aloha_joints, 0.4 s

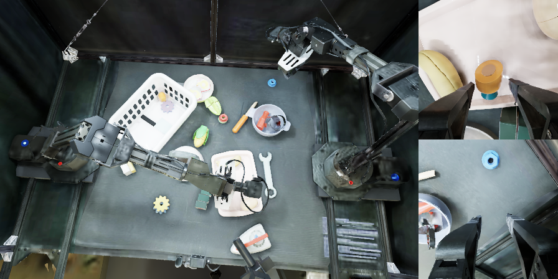R joints -60 6 14 1 70 -16, 316 -278 130, 1 0 -100, 73 -68 1, 31. L joints -12 42 -22 18 64 -16, -64 -74 28, 24 -18 -96, -97 7 -25, 42. Camera -249 -24 942, 34 2 -94, 6 -100 0
[-0.218, 0.739, -0.390, 0.309, 1.115, -0.274, 0.69, -1.049, 0.108, 0.236, 0.011, 1.213, -0.279, 0.50]

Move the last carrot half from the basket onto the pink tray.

[-0.217, 0.731, -0.389, 0.306, 1.110, -0.269, 0.70, -1.049, 0.108, 0.236, 0.011, 1.213, -0.279, 0.53]
